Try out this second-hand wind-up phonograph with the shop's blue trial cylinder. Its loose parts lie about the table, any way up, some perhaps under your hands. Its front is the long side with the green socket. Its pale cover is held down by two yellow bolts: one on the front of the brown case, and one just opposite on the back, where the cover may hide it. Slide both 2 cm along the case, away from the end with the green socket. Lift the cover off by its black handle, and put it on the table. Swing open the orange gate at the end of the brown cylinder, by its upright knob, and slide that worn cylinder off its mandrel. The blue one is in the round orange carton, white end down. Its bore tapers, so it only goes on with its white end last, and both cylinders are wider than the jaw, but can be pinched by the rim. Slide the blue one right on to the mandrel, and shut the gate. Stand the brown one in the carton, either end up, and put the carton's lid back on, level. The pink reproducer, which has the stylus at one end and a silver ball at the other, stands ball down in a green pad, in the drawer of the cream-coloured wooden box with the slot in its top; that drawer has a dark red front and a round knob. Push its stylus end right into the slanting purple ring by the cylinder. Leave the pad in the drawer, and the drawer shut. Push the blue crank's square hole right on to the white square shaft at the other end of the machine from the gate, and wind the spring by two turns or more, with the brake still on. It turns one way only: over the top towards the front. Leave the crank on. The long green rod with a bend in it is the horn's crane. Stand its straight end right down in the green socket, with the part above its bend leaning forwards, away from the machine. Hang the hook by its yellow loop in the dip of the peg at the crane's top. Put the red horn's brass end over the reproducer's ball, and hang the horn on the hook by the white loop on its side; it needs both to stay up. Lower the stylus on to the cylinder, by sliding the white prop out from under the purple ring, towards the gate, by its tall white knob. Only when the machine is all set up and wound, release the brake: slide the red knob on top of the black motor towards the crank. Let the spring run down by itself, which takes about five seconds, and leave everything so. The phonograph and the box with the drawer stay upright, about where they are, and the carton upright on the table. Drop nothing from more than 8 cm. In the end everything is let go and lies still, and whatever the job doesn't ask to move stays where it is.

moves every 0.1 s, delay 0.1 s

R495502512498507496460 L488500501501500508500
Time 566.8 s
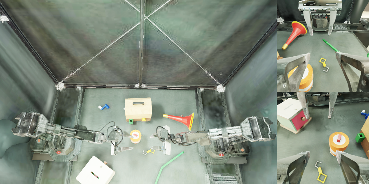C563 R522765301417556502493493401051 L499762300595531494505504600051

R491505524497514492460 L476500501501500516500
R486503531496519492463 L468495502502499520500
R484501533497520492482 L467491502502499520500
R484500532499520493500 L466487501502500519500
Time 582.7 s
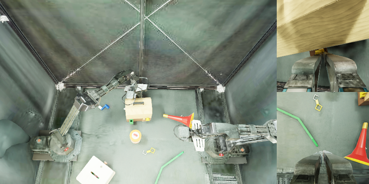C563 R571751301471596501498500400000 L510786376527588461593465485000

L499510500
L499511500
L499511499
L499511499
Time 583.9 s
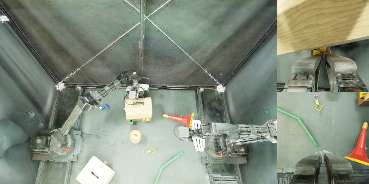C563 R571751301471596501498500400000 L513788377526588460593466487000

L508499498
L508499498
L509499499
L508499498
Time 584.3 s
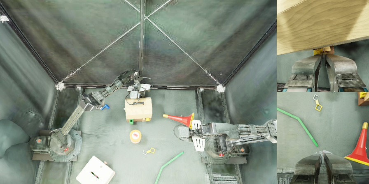C563 R571751301471596501498500400000 L515788377526588460593467487000

L505499498
L503499498
L503499497
L503498498
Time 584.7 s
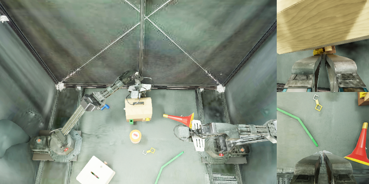C563 R571751301471596501498500400000 L516789377526588460593467487000

L503498498
L503498498
L503498497
L503498498
L502499498
L502499498
L502499498
L501499497
L501498498
L501499498
L501499498
L501499498
L501499497
L501499498
hold
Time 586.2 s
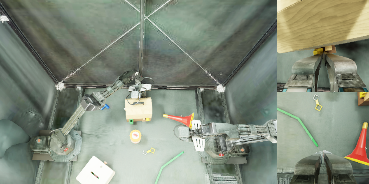C563 R571751301471596501498500400000 L516789377526588460593466487000

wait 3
L496495501
L493490503
L490480508501499500500
L487470514
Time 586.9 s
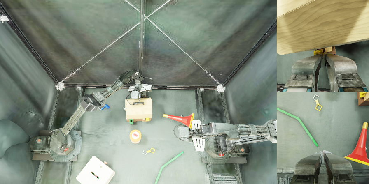C563 R571751301471596501498500400000 L516788376526588460593467486000

L483461521503491501500
L479456526504483502500
L480465526504484501500
L477469522504483503500
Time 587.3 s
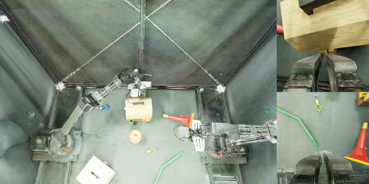C563 R571751301471596501498500400000 L515776376528589463594467492000

L474469518503480505500
L478472516503483504500
L477473509503483504500
L474472504502481506500
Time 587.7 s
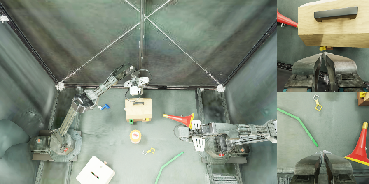C563 R571751301471596501498500400000 L511765377530591470595471508000

L477475504502484505500
L478477497501484505500
L476478492501482506500
L478480495501484505500
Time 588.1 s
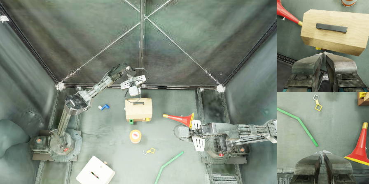C563 R571751301471596501498500400000 L506756373530592476594476525000

R487498509500500500534 L479484494501485505500
R476498518501500500534 L477488492501484505500
R469497525502502501524 L476487491501483505500
R468497526502502501506 L475488488501483505500
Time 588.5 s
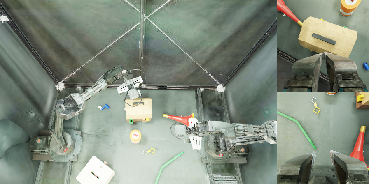C563 R566751304471596502498501400031 L501749365529594480589481541000

R467497527 L476491486501483506500
R468497526501500502500 L476493487501484506500
R469497527 L476496486500484505500
R469497528500500503500 L475499485500483505500
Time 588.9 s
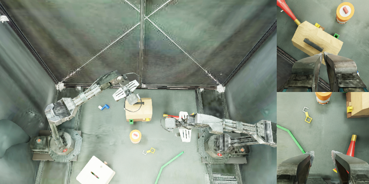C563 R554751314471596504498503400034 L495744355527595485582486555000

R470498528 L475499485501483505500
R470497529499501503500 L475502484501483505500
R470497529499500504500 L475505483501483505500
R471497528499500504500 L475505484501483504500
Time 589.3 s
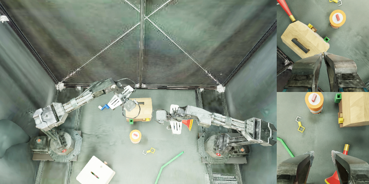C563 R544751324469595503498503400034 L488742344525596489571489570000

R471496529499500505500 L475507483501483504500
R471497529499499505500 L473509483501483503500
R471496529500499506500 L474511483501483503500
R472496529500499506500 L473511484500483503500
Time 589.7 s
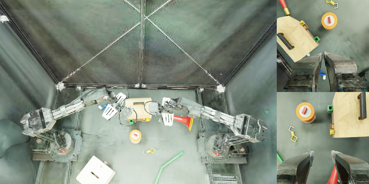C563 R533752334466594502499502400034 L480742333525597493557491581000

R471496530500499507500 L472512483500483503500
R473496530500499507500 L472513485500483503500
R473497530500499507500 L472514485500484502500
R473497529500498507500 L471515485500484501500
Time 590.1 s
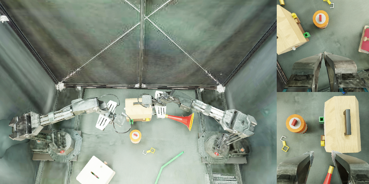C563 R523753344460592501501501400034 L471743322526597496542493591000

R473498529499498507500 L471515485500483501500
R474502528499499507500 L470515486499484501500
R475506528499499507500 L470516486498484501500
R477506525499499506500 L472516489499485501500
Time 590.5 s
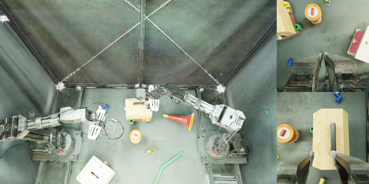C563 R514756355455589498504500400034 L460745312529596497525495597000

R484501517499499505500 L481514496500489502500
R492494509500500504500 L485513499500491502500
R497490503500500503500 L486513502500491502500
R499489501 L487512501500492502500
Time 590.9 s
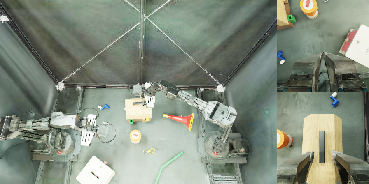C563 R509760360453588497505499400034 L452747306531595497514499599000

R499489500 L490512502501493503500
R500489500 L492512504501493504500
R500489499 L494512506501494504500
R501490500 L495511507501494503500
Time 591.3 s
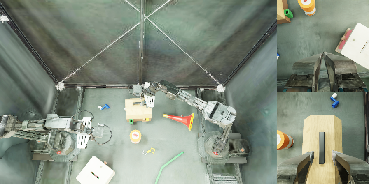C563 R509760360452588496505498400034 L447748303532595496509501600000

R501490500 L496511507502494504500
R501491500 L496511506502494504500
R500494500 L496511506502495504500
R500496500 L499510508502495503500
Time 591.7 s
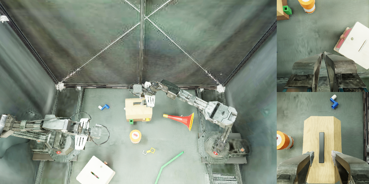C563 R509758360451587497505499400034 L445749301533594496506502600000

R500498499 L501509509502496504500
L503509510502496504500
L503509511503496504500
L503509510503496504500
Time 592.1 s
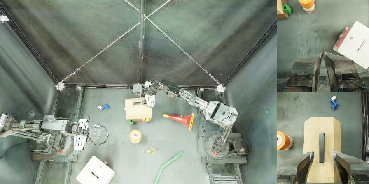C563 R509757360451587497505499400034 L444749301533594496505503600000

L503509510503497504500
L503508509502497504500
L502505507501498502500
L501502504
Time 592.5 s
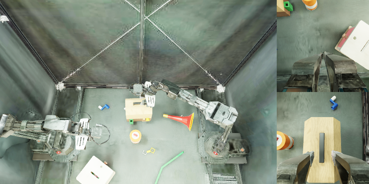C563 R509757360451587497505499400034 L444751303530595498502501600000

hold
hold
hold
hold
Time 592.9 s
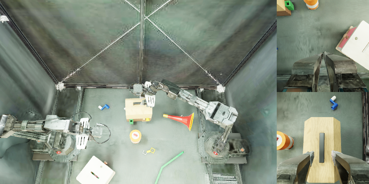C563 R509757360451587497505499400034 L445751303530595499502501600000

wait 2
R496505498
R493510495
R494510495
R493513495
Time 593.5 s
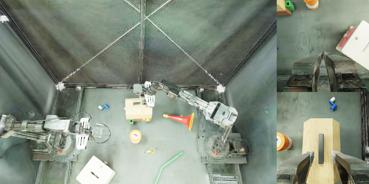C563 R508757360450586498505500400034 L445751304530595499502501600000

R494515495
R494516497
R496514497
R496514498498501498500
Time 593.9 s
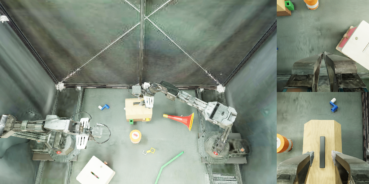C563 R506759360449586498505501400034 L445751304530595499502501600000

R496516499
R496517500
R497514499
R498512498
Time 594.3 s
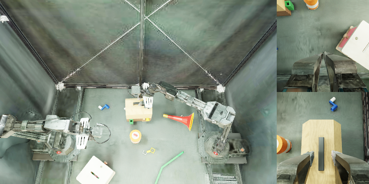C563 R506761360449586498504500400034 L445751304530595499502501600000

R499510499
R499510498
R499509498
R499508498
R499507498
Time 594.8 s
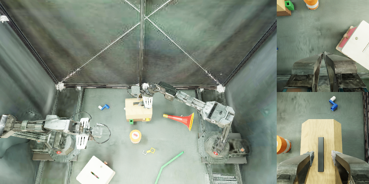C563 R505763360450587498504500400034 L445751304530595499502501600000

R499504498
R499502499
hold
hold
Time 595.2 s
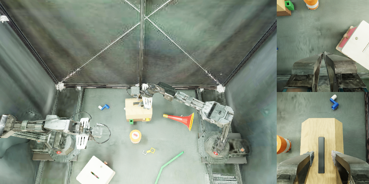C563 R505764360451587497504499400034 L445751304530595499502501600000

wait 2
R500500500500501500467
R500500500500501501467
R500500500500500501481
R501500501501500500490
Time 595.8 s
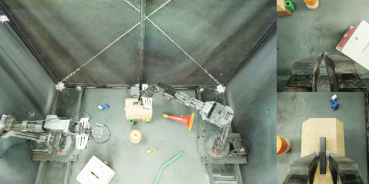C563 R505764360450587497504499400012 L445751304530595499502501600000

R500500500500500500489
R501500500501500500489
hold
hold
hold
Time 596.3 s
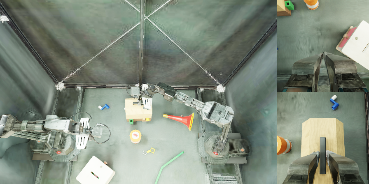C563 R505764360450587497504499400012 L445751304530595499502501600000

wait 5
R501487501
R501475501
R500463501
R499456502
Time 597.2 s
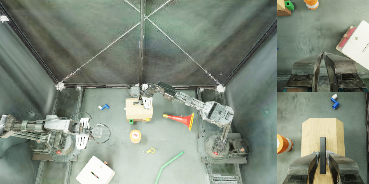C563 R506762359452588496504498400012 L445751304530595499502501600000

R498452502
R498451502502500503490
R499451502502500503490
R499451502
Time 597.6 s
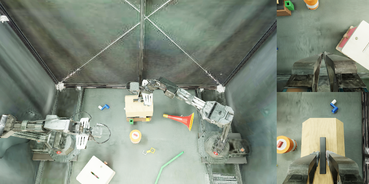C563 R505750359452588496504498400012 L445751304530595499502501600000

R502454495503501503490
R503458488503501503490
R507466475504500503490
R509468464504499504490
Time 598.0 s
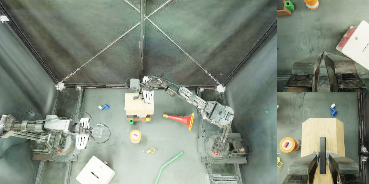C563 R506740357453588497503498400012 L445751304530595499502501600000

R511474459503499503490
R512481459503499502490
R514485460503499502490
R515488461
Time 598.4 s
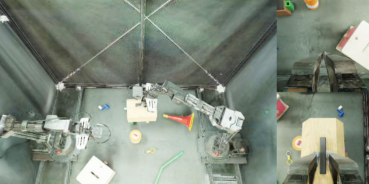C563 R509734343452588498504500400012 L445751304530595499502501600000

R510489474502499502490
R510492475
R513494472501499501490
R515495464
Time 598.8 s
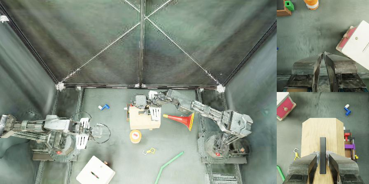C563 R513734332452588498505501400012 L445751304530595499502501600000

R510494473
R511496474502498501490
R514499473
R516501466502498500490
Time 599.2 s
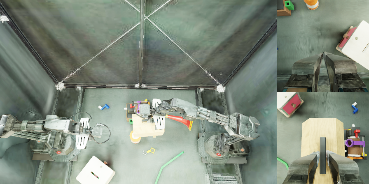C563 R518734321453588498507501400012 L445751304530595499502501600000

R510498475
R511501477501498501490
R515504475501499501490
R517506468501498501490
